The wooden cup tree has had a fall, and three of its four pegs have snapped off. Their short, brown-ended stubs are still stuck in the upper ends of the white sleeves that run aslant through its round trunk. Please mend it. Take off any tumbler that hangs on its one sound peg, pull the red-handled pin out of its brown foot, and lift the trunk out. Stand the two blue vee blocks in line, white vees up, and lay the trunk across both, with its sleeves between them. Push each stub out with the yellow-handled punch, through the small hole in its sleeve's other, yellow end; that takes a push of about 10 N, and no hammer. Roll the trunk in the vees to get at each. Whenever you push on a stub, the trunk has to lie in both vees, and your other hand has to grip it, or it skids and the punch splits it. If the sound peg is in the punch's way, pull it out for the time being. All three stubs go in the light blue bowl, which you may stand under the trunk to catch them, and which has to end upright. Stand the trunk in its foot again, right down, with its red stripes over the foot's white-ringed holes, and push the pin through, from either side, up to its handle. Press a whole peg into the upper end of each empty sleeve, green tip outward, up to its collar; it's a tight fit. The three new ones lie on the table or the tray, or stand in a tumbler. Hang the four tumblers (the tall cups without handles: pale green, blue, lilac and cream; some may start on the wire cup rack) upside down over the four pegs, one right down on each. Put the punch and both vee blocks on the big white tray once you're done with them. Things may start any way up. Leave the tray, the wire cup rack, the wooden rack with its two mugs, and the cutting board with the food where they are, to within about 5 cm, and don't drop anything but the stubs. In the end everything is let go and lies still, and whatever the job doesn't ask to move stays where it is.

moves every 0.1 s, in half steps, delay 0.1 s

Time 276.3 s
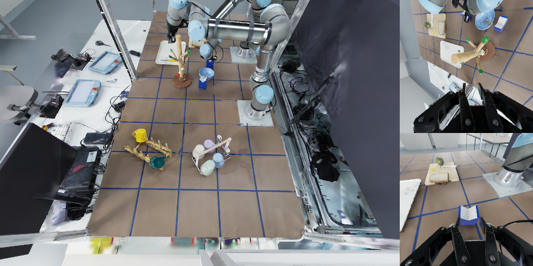C560 R527731567519571568597499475053 L453653504471585545516550415035

R499522520502500502533
R501528528502500502532
R505532530502500500517
R507534534
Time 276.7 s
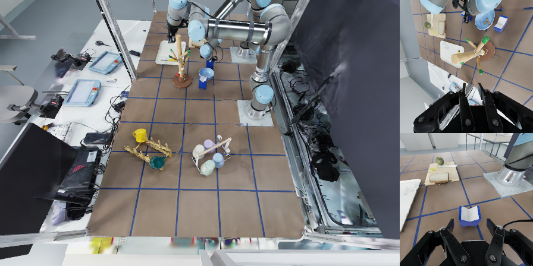C560 R527734569518571568597500475085 L453653504471585545516550415035

R509534534
R509534536
R509534536
R507530530
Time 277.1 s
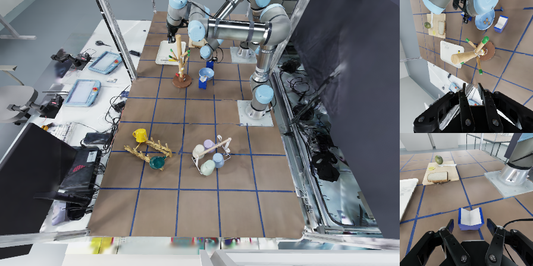C560 R528738573518571568597500474086 L453653504471585545516550415035

R507522524
R505516518
R504510512
R502506508
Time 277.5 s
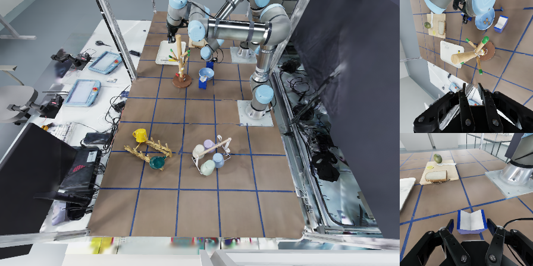C560 R528741576518571568597500474086 L453653504471585545516550415035

R502504506500500500460
R500502504500500500460
R500500504500500500460
hold
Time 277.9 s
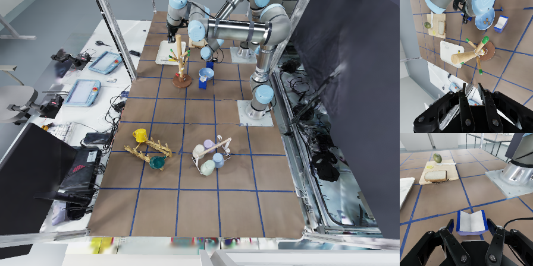C560 R529742577518571568597500474078 L453653504471585545516550415035

R500498500500500500460
R502494498500500500460
R502496498500500500460
R502496498500500500460
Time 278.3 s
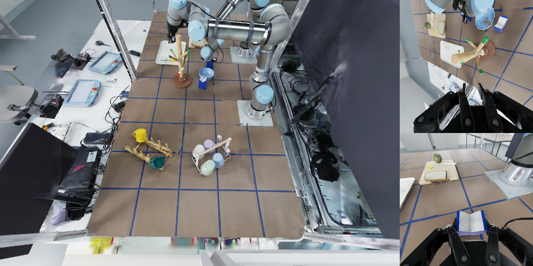C560 R529742577518571568597500474065 L453653504471585545516550415035

R500496498
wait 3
R500476498
R500456498
R492422502
R486394508
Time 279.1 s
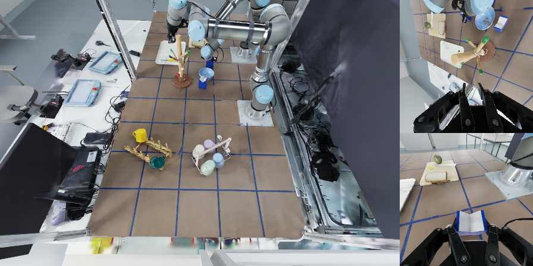C560 R529739577518571568597500475065 L453653504471585545516550415035

R463376523
R441368538
R425372548
R420378552
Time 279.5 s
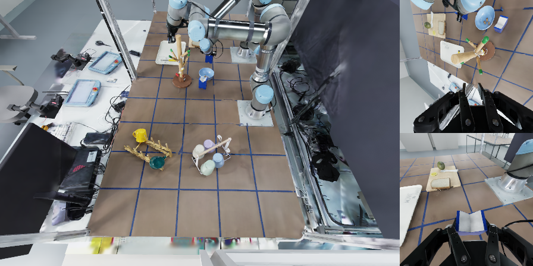C560 R525725579518571568597500474065 L453653504471585545516550415035

R427396548
R437414544
R455440531
R471462521
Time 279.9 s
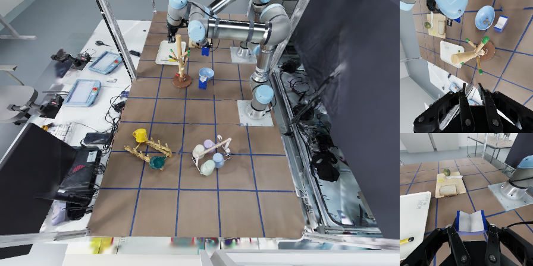C560 R516712584518571568597500474065 L453653504471585545516550415035

R482480513
R490490506
R494496504
hold
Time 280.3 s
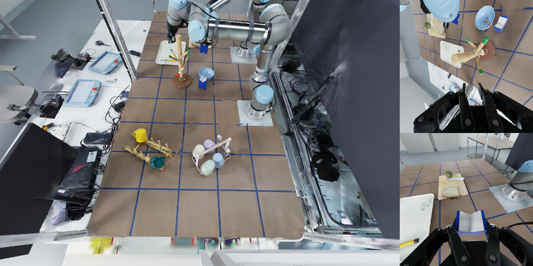C560 R514709586518571568597500474065 L453653504471585545516550415035

hold
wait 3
R482506503500502500490
R428516516500508500490
R355536544500516500490
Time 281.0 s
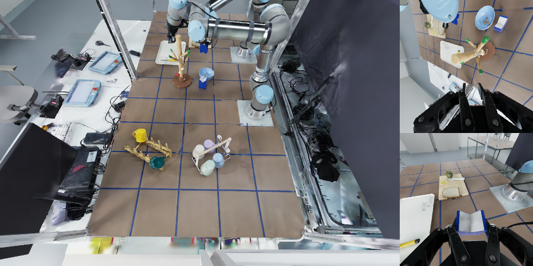C560 R513709586518571568597500474065 L453653504471585545516550415035

R276562583500524500490
R304556576500522500490
R267582615502526500490
R329566593502520500490
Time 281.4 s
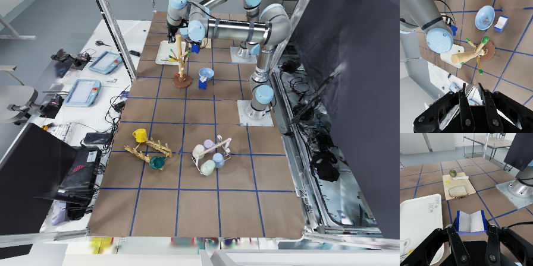C560 R492714593524571567594500467065 L453653504471585545516550415035

R302592632502524500490
R297612664502526500490
R338594639500522500490
R350600649500522500490
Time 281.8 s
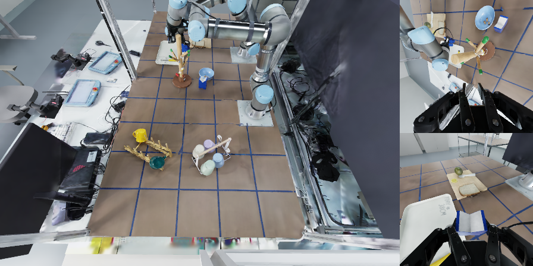C560 R468724608530570564591500458065 L453653504471585545516550415035

R388584623500518498490
R423562588500512498490
R452540557500508498490
R475524531
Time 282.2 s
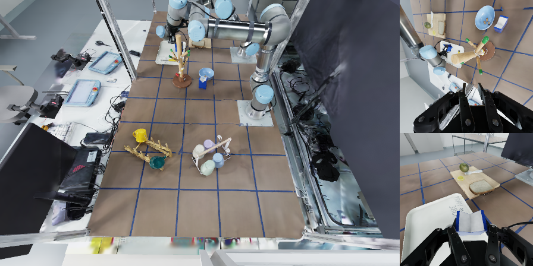C560 R453734623535570562587500451065 L453653504471585545516550415035

R488512516
R496508508
R498504504
hold
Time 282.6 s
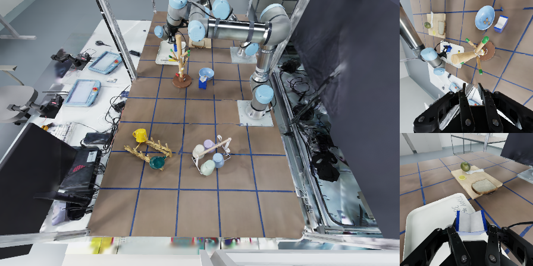C560 R451736626536570561586500450065 L453653504471585545516550415035

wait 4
R502502498
R502504498
R502506498
R500508498
R500508498
R500510498
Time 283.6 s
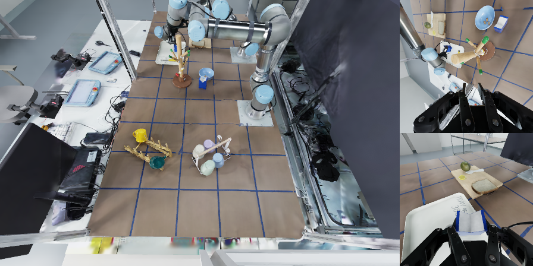C560 R451736626536570561586499449065 L453653504471585545516550415035

R500510498
R500510498
R500510500
R502510500
